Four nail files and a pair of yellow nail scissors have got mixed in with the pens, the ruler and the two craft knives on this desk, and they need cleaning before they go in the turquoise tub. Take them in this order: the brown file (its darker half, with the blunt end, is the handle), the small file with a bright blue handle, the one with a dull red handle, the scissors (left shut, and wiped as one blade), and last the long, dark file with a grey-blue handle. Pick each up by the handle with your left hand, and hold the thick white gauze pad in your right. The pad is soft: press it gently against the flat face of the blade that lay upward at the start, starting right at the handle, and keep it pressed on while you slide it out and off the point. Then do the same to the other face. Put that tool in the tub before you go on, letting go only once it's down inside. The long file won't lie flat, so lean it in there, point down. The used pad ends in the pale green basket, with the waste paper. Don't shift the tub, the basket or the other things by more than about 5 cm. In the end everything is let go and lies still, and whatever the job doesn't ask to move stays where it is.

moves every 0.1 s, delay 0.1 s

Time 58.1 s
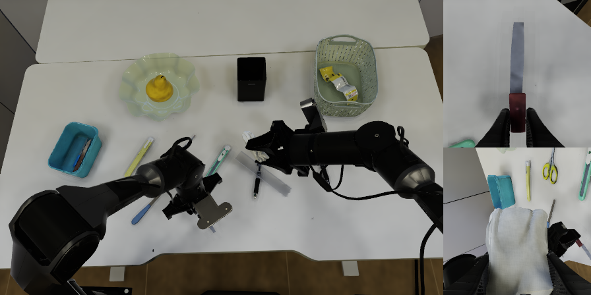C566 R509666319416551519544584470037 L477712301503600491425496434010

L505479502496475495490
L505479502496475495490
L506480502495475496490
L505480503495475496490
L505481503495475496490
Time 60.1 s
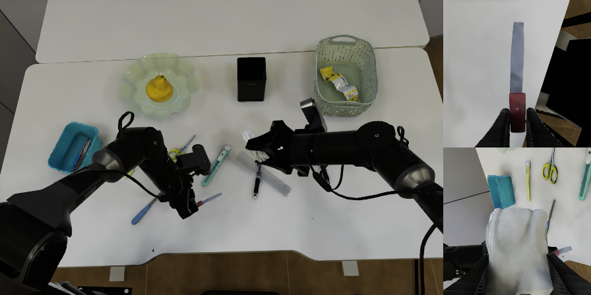C566 R509666319416551519544584470037 L477697298533590471540459418010

R471502477496494502490 L502483498490479498490
R467502474495494503490 L502484499491482498490
R470503477495495502490 L502486499493485498490
R474504481495496502490 L502487499494488498490
R479504485495497501490 L502487500496490497490
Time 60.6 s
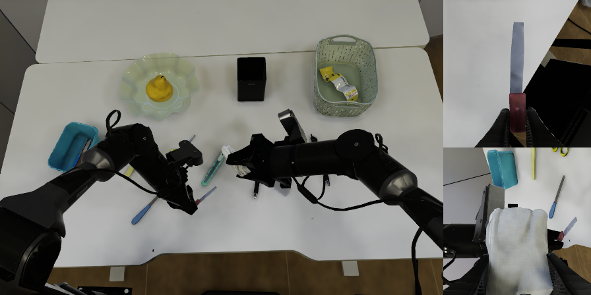C566 R498666310413549509545585471037 L476695297540586469558450436010

R482504488496498501490 L502488500497492497490
R485503491496498501490 L502488500497493498490
R487502493497499501490 L502489501498494498490
R488501494 L502489501498495498490
R489500495498499501490 L502489501499495498490
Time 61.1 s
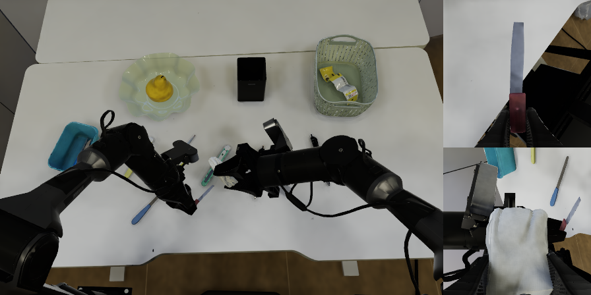C566 R493667305413549505545584469037 L476694296543584468563446444010

R489500495 L502490501499496498490
R489500495 L503490501499496498490
R490499496498499501490 L503490501499496498490
R493499498 L502490501500497498490
R495498500 L502491501
